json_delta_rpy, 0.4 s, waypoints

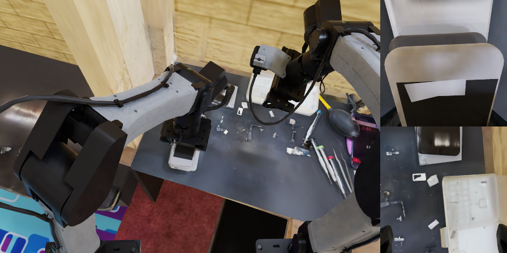R 369 -192 113, 23 28 -93, 92 -37 12, 93. L 259 21 38, -4 4 -100, -25 -97 -3, 60. Camera 0 15 703, 42 -1 -91, -2 -100 0

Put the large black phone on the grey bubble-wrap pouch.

{"right": {"position": {"x": -5.6, "y": 1.5, "z": 2.8}, "rotation": {"roll": 0.9, "pitch": 0.5, "yaw": 0.2}, "grip": 0.96}, "left": {"position": {"x": 21.6, "y": -7.2, "z": -5.6}, "rotation": {"roll": -2.0, "pitch": -1.8, "yaw": 0.1}, "grip": 0.20}}
